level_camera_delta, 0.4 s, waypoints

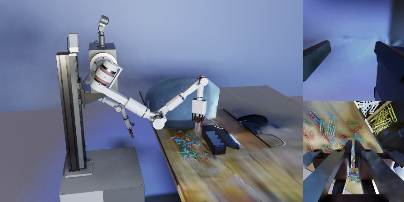R 285 799 1678, -2 100 -9, 85 -3 -53, 5. L -169 1209 2398, 30 95 6, 18 0 -98, 78. Base. Camera 873, 0 34 94, 100 0 0

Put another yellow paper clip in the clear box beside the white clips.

R455534498491448504499 L500500500
